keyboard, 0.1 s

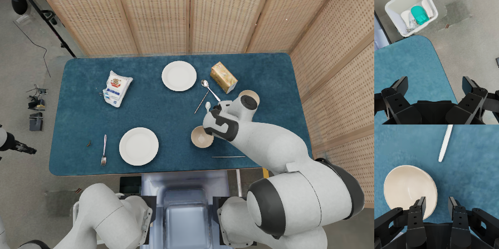R 158 1015 305, -23 97 -6, 94 24 22, 36. L -698 915 198, 0 100 -1, -94 0 33, 85. Camera 1107, 1 95 32, 100 -1 0

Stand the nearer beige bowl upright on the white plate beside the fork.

R> a2 f5 x1
